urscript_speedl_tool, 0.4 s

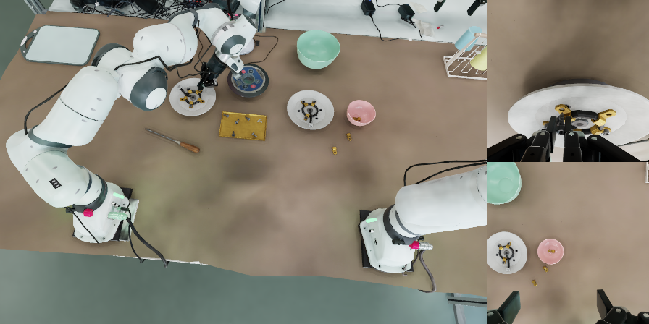R 595 535 698, -1 100 -2, 99 0 -13, 88. L -176 982 793, -60 77 -23, 38 3 -92, 12. Camera 1044, 1 92 40, 100 -1 0

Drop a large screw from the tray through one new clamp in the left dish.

speedl(in_tool([0.000, 0.000, 0.000, 0.00, 0.00, 0.00]), a=5) # right
rq_move(0) # right
speedl(in_tool([0.002, 0.000, 0.003, 0.00, 0.00, 0.00]), a=5) # left
rq_move(254) # left
